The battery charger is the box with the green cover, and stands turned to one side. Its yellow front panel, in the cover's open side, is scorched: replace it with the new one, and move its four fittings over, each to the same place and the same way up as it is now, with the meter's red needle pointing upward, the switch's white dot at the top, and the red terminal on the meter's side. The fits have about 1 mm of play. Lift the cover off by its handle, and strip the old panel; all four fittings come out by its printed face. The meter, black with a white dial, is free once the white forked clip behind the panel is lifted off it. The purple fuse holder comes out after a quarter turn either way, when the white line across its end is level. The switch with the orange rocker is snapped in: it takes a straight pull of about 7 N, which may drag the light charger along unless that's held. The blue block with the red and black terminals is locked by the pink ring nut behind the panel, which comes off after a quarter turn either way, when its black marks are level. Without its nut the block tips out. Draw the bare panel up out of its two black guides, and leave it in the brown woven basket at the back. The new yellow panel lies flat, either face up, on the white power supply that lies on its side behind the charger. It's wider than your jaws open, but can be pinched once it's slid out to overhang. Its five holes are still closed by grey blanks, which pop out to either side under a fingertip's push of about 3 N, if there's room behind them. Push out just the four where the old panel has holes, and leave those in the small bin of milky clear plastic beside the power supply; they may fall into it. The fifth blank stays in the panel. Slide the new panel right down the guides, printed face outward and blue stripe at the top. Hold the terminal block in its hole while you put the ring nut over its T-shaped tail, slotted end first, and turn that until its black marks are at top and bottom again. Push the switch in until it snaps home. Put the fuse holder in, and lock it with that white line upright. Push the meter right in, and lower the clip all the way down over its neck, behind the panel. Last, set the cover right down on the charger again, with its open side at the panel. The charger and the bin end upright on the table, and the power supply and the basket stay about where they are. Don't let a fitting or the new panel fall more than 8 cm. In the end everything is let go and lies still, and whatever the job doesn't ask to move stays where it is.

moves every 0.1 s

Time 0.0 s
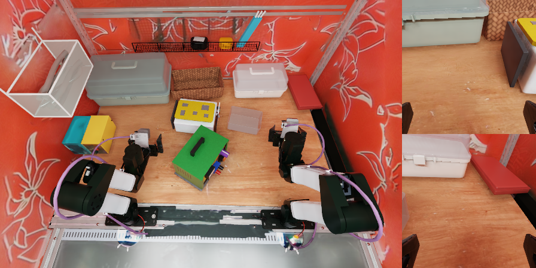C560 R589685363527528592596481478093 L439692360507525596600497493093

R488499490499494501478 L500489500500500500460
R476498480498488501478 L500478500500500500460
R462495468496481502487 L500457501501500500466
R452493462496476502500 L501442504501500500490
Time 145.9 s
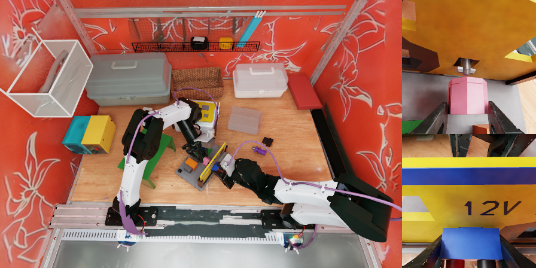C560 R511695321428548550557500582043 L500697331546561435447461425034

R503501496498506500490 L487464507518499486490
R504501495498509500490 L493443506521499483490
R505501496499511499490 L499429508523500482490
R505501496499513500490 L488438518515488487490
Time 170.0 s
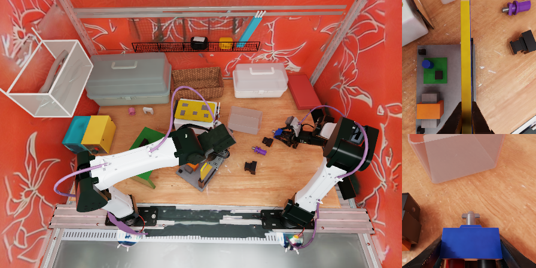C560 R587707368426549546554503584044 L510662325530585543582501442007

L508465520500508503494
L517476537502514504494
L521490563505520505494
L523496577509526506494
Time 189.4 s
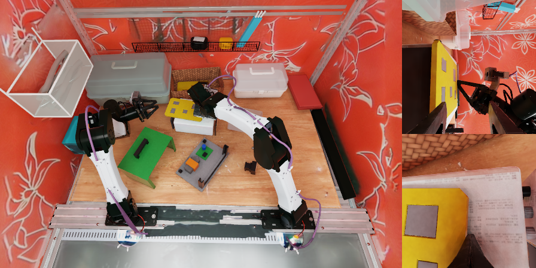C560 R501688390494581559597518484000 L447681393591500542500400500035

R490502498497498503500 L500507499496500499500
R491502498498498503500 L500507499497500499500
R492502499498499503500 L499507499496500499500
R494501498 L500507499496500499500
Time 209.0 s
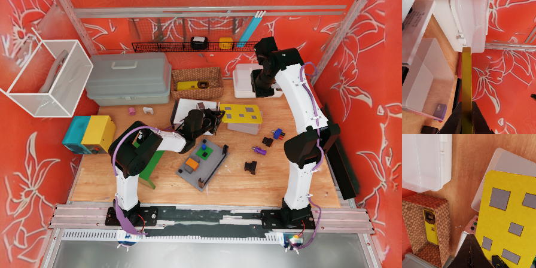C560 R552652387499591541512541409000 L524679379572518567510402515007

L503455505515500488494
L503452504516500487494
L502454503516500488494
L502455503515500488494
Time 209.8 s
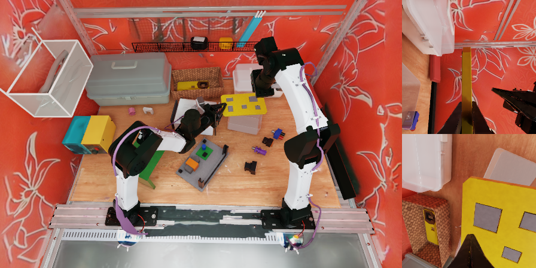C560 R552652387499591541512541409000 L524667380573499568498400501007

L502492503503500499494
L502496503501500501494
L502497503
L502498503
L502495503
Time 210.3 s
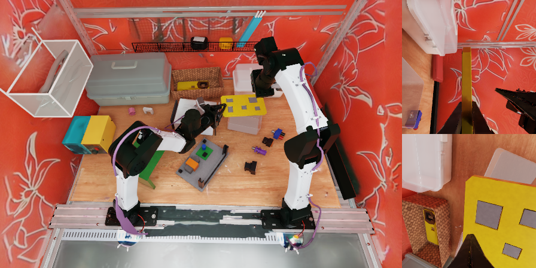C560 R552652387499591541512541409000 L524668380573501568499400502007

L502494503
L502494503
L502494503
L502494503
L502494503
L502493503
L502494503
L502493503
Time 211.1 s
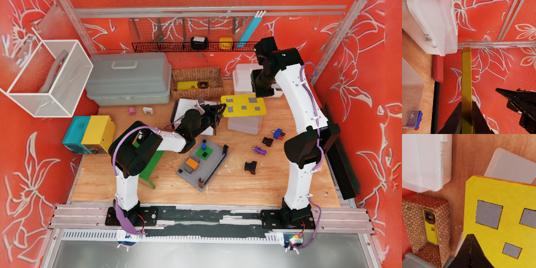C560 R552652387499591541512541409000 L524668380573501568500400502007

L502493503
L502493503
L502493503
L502494503
L502494502
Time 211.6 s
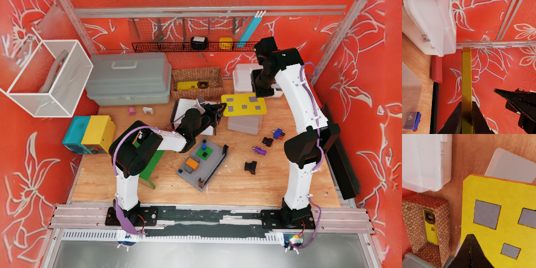C560 R552652387499591541512541409000 L525667380573500568499400501007

L501497501
L500498501
L500498501
L500497501
L500497501
L500497500
L500497501
L500497501
L500497501
L500497500
R501505498 L500497501
R502509497500501501500 L500497501
R502515497 L500497501
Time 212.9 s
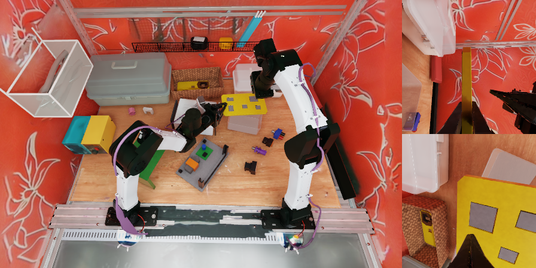C560 R552656386500592539512538408000 L525667380573500568499400501007

R501514498502502501500 L500497500
R500509501505502502500 L500498500
R500507503506503502500 L500498500
R500506504506503502500 L500498500
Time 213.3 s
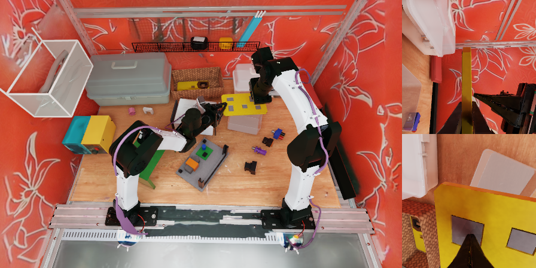C560 R553662385500593537511537408000 L525667380573500568499400501007

R500506505506502502500
R500506504505502502500 L500498500
R500506504505501502500 L500497500
R500506504505501501500 L500497500
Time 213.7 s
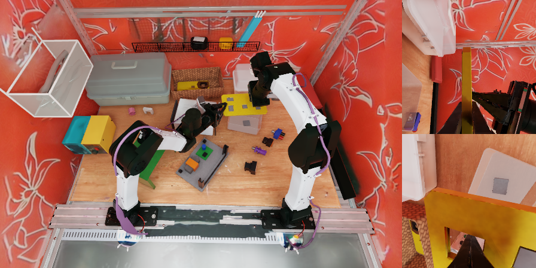C560 R552667387500592539511538408000 L525667380573500568499400501007

R501507503504500501500 L500497500
R501504500 L500497500
R502501498 L500497501
R501499497 L500496500
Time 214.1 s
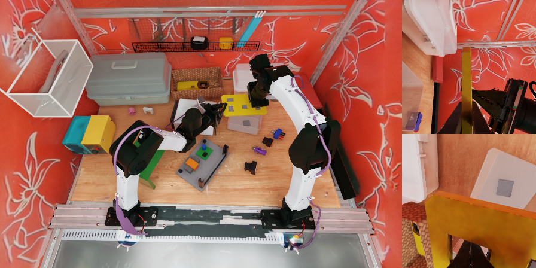C560 R552669388500591540510540409000 L525668380573500568500400501007

R501498496 L500495500
R501488495 L500495500
R501479494500500501500 L500495500
R500469493 L500495500
R499462493 L500496500
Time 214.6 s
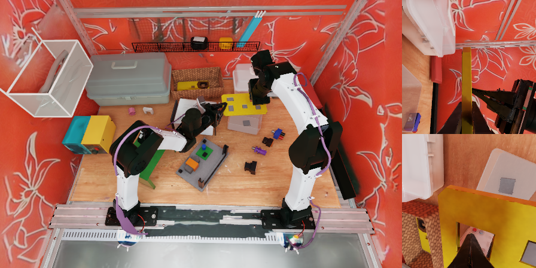C560 R552662388499590543510543410000 L525667380573499568499400500007

R493475487 L507500508499500500494
R487493481497500500500 L515503516
R489506482495501500500 L521507522
R493506486496501500500 L522517522495501502494
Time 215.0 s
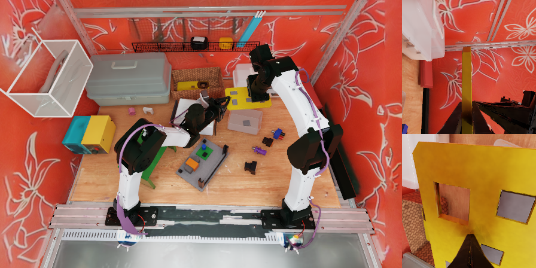C560 R548657386498590543511543410000 L529663386573494568496400496007

R502503493498502500500 L514524514493501504494
R506503497 L508521506493501504494
R506503498 L503517500494501504494
R506503498 L502513499495501503494
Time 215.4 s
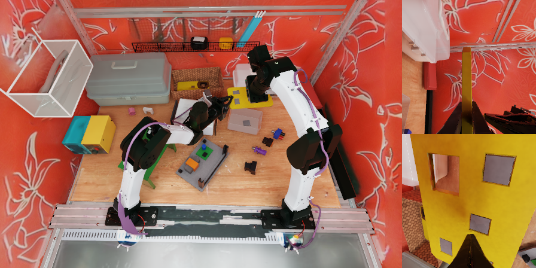C560 R548657385498590543511543410000 L532666388573496568497400497007

R506503497 L502512499495501502494
R506503497 L502511499495501502494
R506503497 L502511499495501502494
R506503497 L502511499496501502494
R506503498 L502511499496501502494
R506503498 L502511498496501502494
R506503498 L501511499496501502494
R506503497 L501511499496501502494
R506503497 L502511498496501502494
R505503497 L502511499495501502494
R504503497 L501511499495501502494
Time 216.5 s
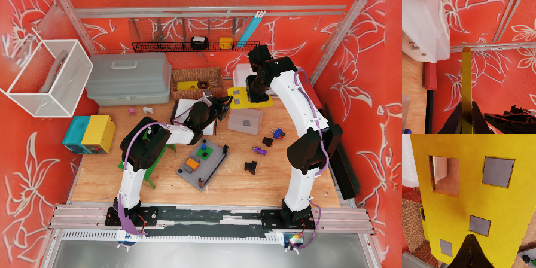C560 R548658385498591542511542410000 L532666388573496568497400498007

R504502497 L501511499496501502494
R504502497 L501511499496501502494
R504502497 L502511498496501502494
R504502497 L502511498496501502494
R504502497 L501511499496501502494
R504502497 L501511499496501502494
R504502497 L501511499496501502494
R503501498 L502511498496501502494
R503500498 L502511498496501502494
R503499498 L501511499496501502494
R503499498 L501511499496501502494
R503499498 L501511499496501502494
R503499498 L501510498496501502494
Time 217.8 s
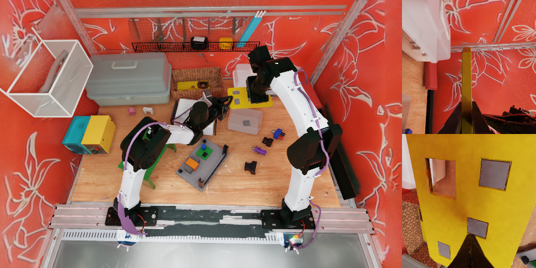C560 R549658385498591542511541410000 L532666388573497568498400498007

R503499498 L501510499496501502494
R502498498 L501509499496501502494
R501497499 L501508498497501501494
R500496499 L501507498
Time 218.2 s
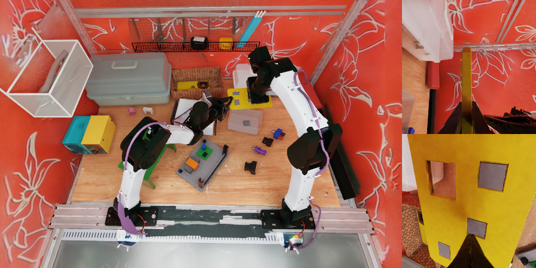C560 R549659385499591541510541409000 L532667388573499568499400499007

R500496499 L501506498
R500496499 L501506498
R500496499 L501506498
R500496499 L501506498
R500496500 L501505498
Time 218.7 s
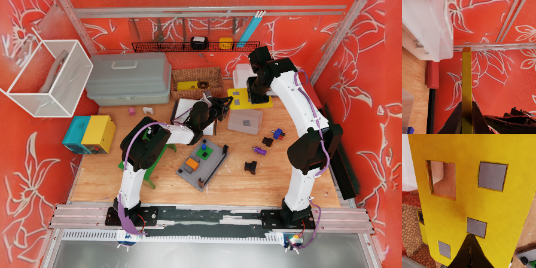C560 R549659384499591541510541409000 L532667388574499568498400500007

R500497500 L501505499
L500505499
L500504499
L500504499
L500503499
R499506501501501499500 L500503499
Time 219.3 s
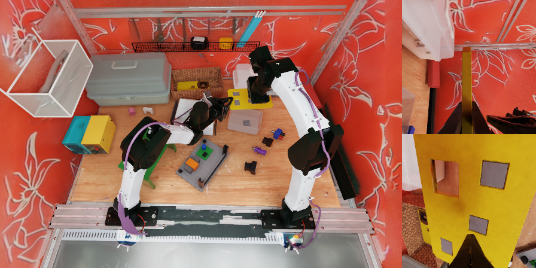C560 R549658384499591541510541409000 L532667388574499567498400501007

R499512501501502498500 L500503499
R499515502502502498500 L500503499
R497513505 L500503499
R497511507503500500500 L500503499
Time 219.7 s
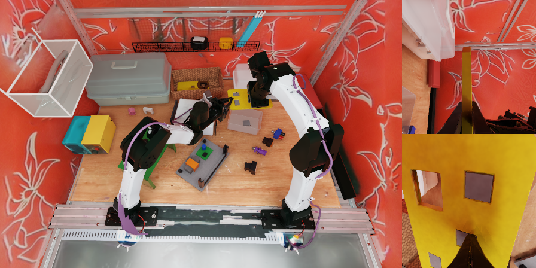C560 R551664383502592540508540409000 L532668388574500567499400501007

R498510508503499500500 L500503499
R498512508
R496515507
R497511506 L499496499
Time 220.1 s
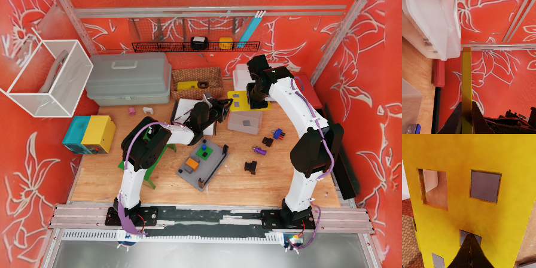C560 R551667384502591542508541409000 L532671388574503567501400504007

R497508505 L499492499
R497504504 L499489499503500498494
R497504502 L499489499503500498494
R497493501 L499489499503500498494
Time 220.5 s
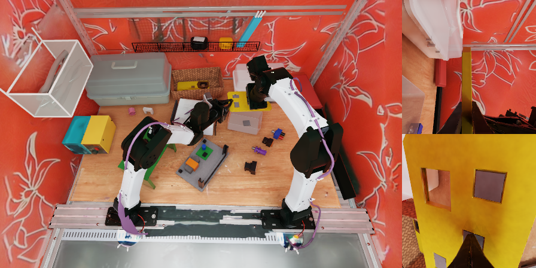C560 R550667385502591542508542410000 L532671388574504567501400504007

R497483500499499499500 L499489499503500498494
R495473499 L499489499503500498494
R492467499 L500489499503500498494
R485485502497499499500 L510490491503499498494
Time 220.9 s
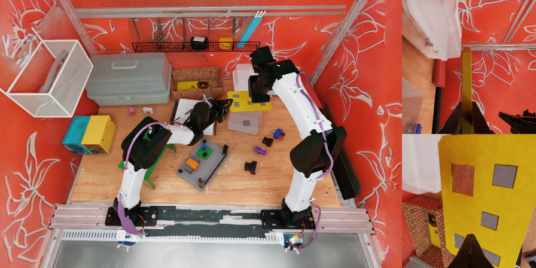C560 R550656386501588547507547412000 L532671388574503567501400503007

R480504505494499498500 L520492484
R481516504492499498500 L527493480
R487517502493499498500 L533494476500499499494
R495511500496499499500 L522494486
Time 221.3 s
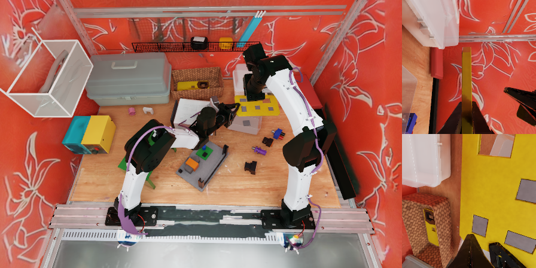C560 R546657387501590543508543410000 L541670380576502565500400503007

R497505502 L510494498501496499494
R497504503 L500497507500495499494
R497504503 L497498510500495500494
R497504503 L497498509500496500494
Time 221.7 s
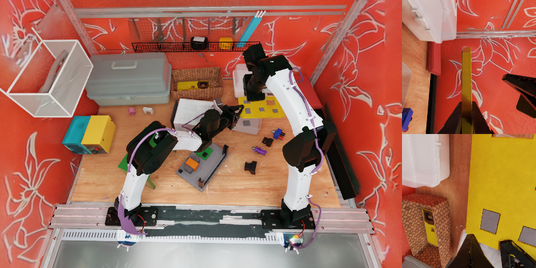C560 R546657387501590543508543410000 L543669378576501565500400502007

R497504503 L498498508500496500494
R497504503 L498498508500496500494
R497504503 L498498508500496500494
R497505501 L499498508500497500494
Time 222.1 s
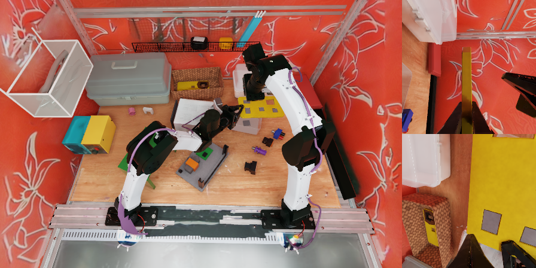C560 R546657387501590543508543410000 L543669379575501566500400502007

R498504500 L499498507500497500494
R498503500 L499498507
R498503500 L499498507
R498503500 L499498507
R498503500 L499498507
R498503500 L499498507
R498503500 L499498507
R498503500 L499499507
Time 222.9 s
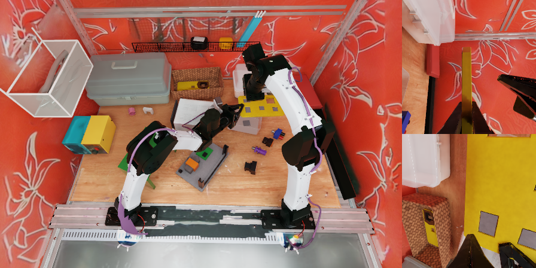C560 R546657387501590543508543410000 L543668379575500567499400502007

R498503500 L499502505
R498503500 L499505503
R498503500 L499507502
R498502500 L499506502
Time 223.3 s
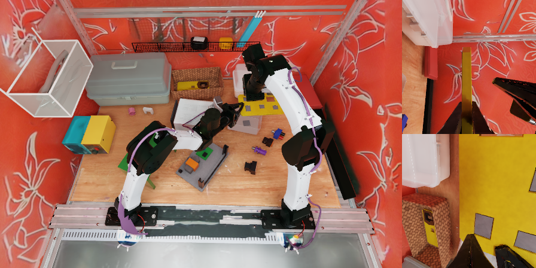C560 R546658387501590543508542410000 L543667380574500567498400501007

R498502500 L499506502
R498501500 L499505502
L499504502
L499503501
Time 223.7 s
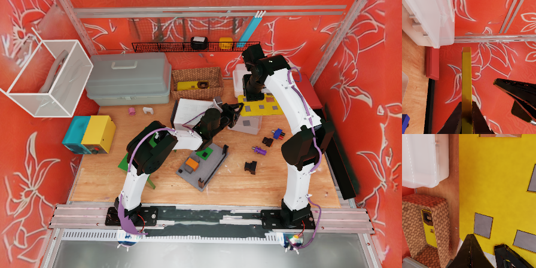C560 R546658387501591542509542410000 L542668380574501568499400502007

R498500500 L500503501
L500502500
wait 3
R497507499500498502500
R495514498499496503500
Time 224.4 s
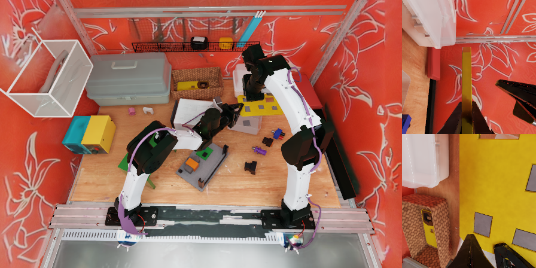C560 R546659387501591542509541409000 L542668380574501568499400502007

R496520499499497502500
R498518500500497502500
R499510502503499502500
R499508502504500503500
